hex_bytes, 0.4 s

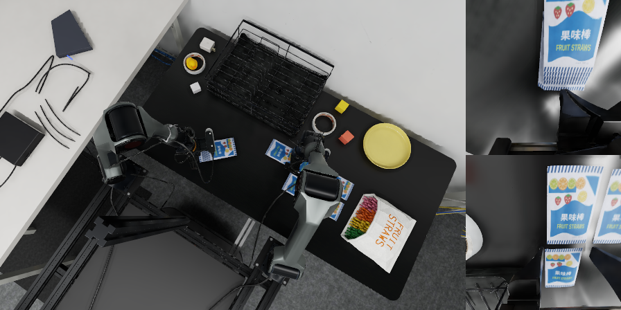R 236 1059 213, -1 100 -4, -51 -4 -86, 84. L -148 1063 236, 8 100 2, 16 0 -99, 0. Camera 1081, 0 98 21, 100 0 0

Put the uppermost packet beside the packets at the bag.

6FF9A274581680977A28D800800800800800800FFF
